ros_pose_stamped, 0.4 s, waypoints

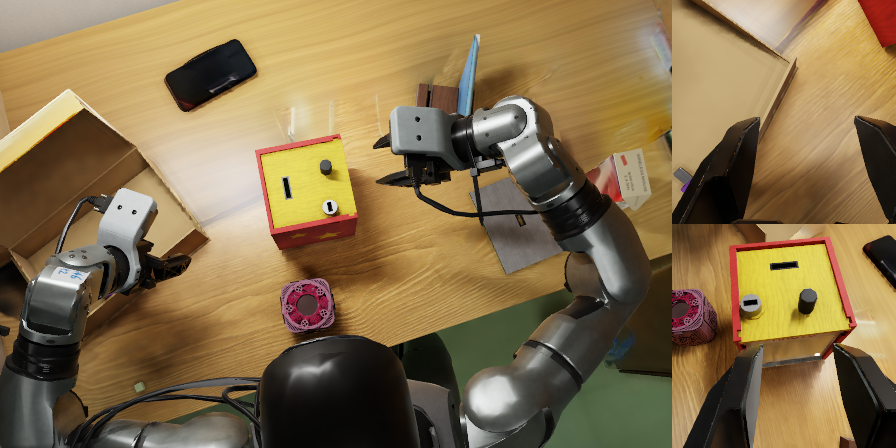R 305 -80 195, 7 78 -62, 100 -10 0, 36. L 251 210 106, 25 -37 -89, -49 -85 22, 52. Camera 97 10 942, 19 -3 -98, -15 -99 0
right_pose: {position: {x: 0.3049, y: -0.0799, z: 0.1947}, orientation: {x: -0.667, y: -0.605, z: -0.322, w: 0.293}}
right_gripper: {position: 0.0363}
left_pose: {position: {x: 0.2511, y: 0.2104, z: 0.1061}, orientation: {x: 0.946, y: -0.229, z: 0.169, w: 0.156}}
left_gripper: {position: 0.0519}

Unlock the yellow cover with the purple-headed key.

right_pose: {position: {x: 0.3050, y: -0.0800, z: 0.1946}, orientation: {x: -0.666, y: -0.605, z: -0.322, w: 0.294}}
right_gripper: {position: 0.0356}
left_pose: {position: {x: 0.2510, y: 0.2762, z: 0.0928}, orientation: {x: 0.991, y: -0.051, z: 0.099, w: 0.080}}
left_gripper: {position: 0.0434}
